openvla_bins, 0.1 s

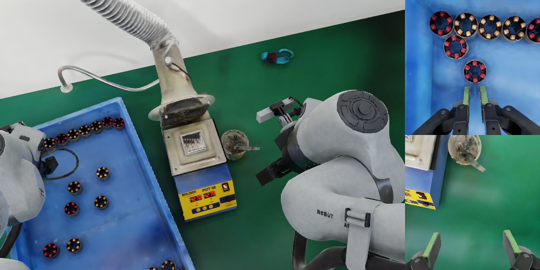R 177 77 791, -11 32 94, 86 -44 25, 90. L -434 115 935, -16 28 95, 85 -45 27, 18. Camera 893, 0 -51 -86

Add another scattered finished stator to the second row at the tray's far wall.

128 128 128 128 128 128 254 125 122 131 128 128 128 52
